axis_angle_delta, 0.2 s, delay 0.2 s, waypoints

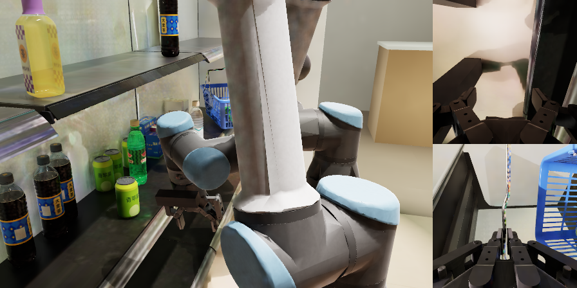R 503 -1119 305, 60 -80 -5, -1 6 -100, 6. L 322 33 90, -9 -23 -97, 100 0 -9, 76. Camera 77 765 584, 25 -91 -34, -97 -26 0

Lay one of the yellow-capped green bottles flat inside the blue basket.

right position: 6.8 0.6 1.4; rotation: -0.17 0.05 -0.98 10.0; gripper: 0.0
left position: 0.0 0.0 0.1; rotation: 0.17 0.56 -0.81 0.1; gripper: 7.6
